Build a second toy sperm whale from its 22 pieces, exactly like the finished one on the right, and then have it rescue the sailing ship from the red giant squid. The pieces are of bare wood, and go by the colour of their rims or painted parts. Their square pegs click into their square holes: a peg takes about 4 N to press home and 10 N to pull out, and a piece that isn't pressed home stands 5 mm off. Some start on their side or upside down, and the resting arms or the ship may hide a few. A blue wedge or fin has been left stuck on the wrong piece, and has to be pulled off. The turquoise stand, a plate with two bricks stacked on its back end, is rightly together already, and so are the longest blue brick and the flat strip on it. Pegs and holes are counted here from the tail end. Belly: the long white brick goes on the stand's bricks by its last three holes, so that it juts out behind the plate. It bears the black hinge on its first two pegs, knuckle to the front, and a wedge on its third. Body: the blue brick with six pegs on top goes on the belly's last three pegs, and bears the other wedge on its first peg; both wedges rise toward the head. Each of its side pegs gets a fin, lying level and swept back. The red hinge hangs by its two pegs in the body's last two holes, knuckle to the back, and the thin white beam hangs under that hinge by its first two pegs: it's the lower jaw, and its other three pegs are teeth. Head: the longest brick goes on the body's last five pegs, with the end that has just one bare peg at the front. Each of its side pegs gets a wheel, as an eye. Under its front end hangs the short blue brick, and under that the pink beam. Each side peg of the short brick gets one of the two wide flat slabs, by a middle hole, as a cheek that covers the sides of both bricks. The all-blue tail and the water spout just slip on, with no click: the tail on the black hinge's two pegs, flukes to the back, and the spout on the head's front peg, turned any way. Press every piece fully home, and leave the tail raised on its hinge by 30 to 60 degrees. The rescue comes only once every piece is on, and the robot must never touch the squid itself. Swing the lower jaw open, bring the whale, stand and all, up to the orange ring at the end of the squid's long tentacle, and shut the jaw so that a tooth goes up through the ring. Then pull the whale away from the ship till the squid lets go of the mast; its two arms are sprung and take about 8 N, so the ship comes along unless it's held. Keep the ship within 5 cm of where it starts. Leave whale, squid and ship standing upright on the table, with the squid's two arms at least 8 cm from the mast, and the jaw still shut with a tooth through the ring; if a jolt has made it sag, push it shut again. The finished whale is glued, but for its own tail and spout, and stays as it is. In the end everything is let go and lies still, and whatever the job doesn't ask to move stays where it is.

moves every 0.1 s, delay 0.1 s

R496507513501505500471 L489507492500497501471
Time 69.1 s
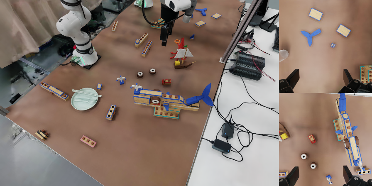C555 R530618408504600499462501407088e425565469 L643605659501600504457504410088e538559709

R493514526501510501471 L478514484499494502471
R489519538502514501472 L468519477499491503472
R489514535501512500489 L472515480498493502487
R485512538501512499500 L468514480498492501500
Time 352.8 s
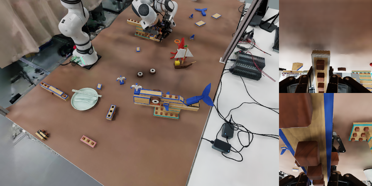C555 R536683540538571559413506548033e425562489 L537714542459551424589502454032e533589657

R498516496 L502489496
R502508500 L501492499
R504503502 L500494501
R505498502 L498495502
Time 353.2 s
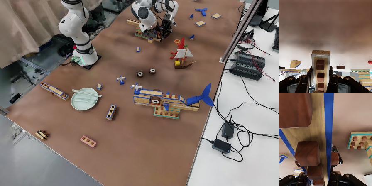C555 R535688538536573558413504548033e426563489 L538712540460550423589502454032e533589657

R506497501 L498496503
R505497501 L498498503
R504498501 L499500504
R502500500 L499502505
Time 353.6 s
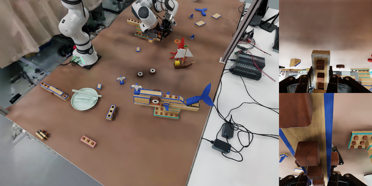C555 R536687539537572559413505548033e427563489 L537711540460550423589501454032e532588657

L499502505
L500501503
hold
hold
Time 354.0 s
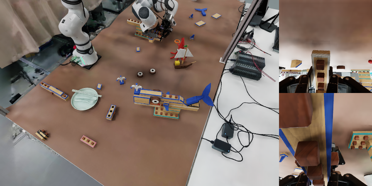C555 R536687539536572559412506548033e427563489 L537712541460551424589502454032e532588658

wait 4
R499493501 L499504497
R499487501 L497509495
R499487501 L502511503506500496490
R498488500 L508514512513499493490
R495499496499500502490 L513514519518499491490
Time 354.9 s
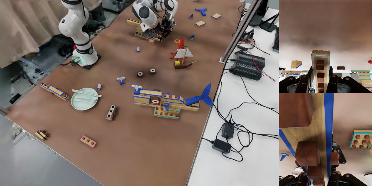C555 R537686539537572559412506548033e427563489 L538714543461556426589501454032e531587658

R492509491499500503490 L516509523520499490490
R491518487499500505490 L517506525521499489490
R489526485499499506490 L517506528521498489490
R489532485499499506490 L517507531521498489490
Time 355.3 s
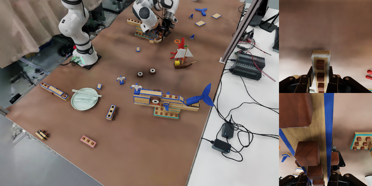C555 R537689536536573558412506548033e429564488 L543716549469574441589502455032e527585659

R489534487499499506490 L516508532521498489490
R491534490499499505490 L516509533521499490490
R494533493499498503490 L517509533521499490490
R497532495 L513511525516499492490
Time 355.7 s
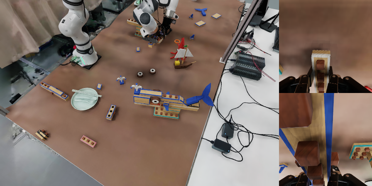C555 R534698532532575557412502547033e433567486 L548719559478589459590502456032e522583660

R500531498 L508514517510499495490
R501526499 L501515510506500498490
R502521499 L499516506503500500490
R501514497 L500513503
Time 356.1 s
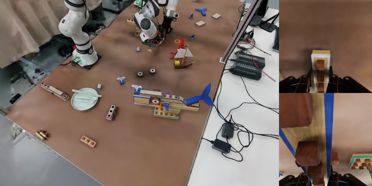C555 R533707531530576557411501545033e438570484 L550720563482592466590501457032e519582660

R500509494 L501512501
R499506492 L501511499
R498505491 L501510499
R497506491 L501510498
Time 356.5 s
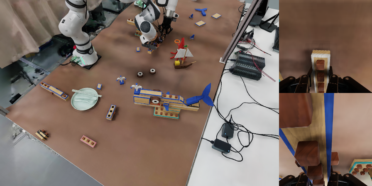C555 R533710529530576557411502545033e440572483 L550721563482592466590502457032e519583660

R495507491 L501510498
R494508491 L501509498
R494509492 L501507497
R494506494 L501503495
